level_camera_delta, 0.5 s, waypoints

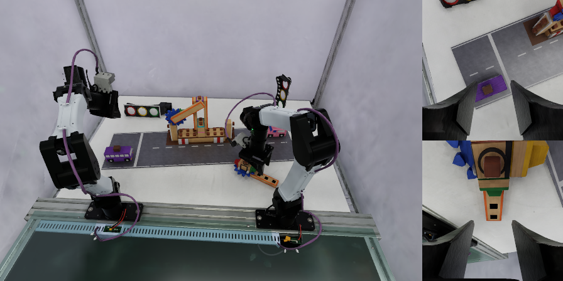R 195 749 636, 0 100 -2, 55 1 83, 54. L -385 581 772, 25 62 74, 95 0 -32, 48. Camera 819, -1 69 73, 100 1 0

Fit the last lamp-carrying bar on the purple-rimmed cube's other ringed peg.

R499551499501499500499 L500500500500500500501
